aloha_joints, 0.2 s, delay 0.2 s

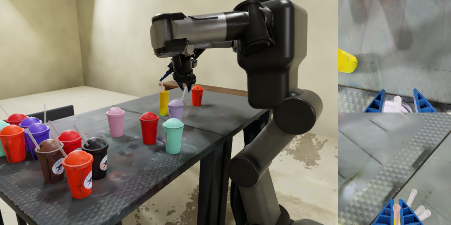R joints -74 -46 60 -71 97 -43 87, 590 -45 216, 48 51 -72, 68 -73 -6, 6. L joints -72 58 -70 -113 -106 -44 -81, 391 -2 189, 24 -57 -78, -97 -17 -17, 30. Camera -309 1040 459, 58 -75 -30, -79 -62 1
[-1.258, 1.019, -1.227, -1.980, -1.850, -0.760, -1.411, 0.29, -1.292, -0.810, 1.052, -1.242, 1.702, -0.743, 1.518, 0.06]

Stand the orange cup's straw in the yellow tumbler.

[-1.256, 1.017, -1.230, -1.982, -1.867, -0.759, -1.412, 0.00, -1.279, -0.808, 1.055, -1.241, 1.707, -0.730, 1.521, 0.23]
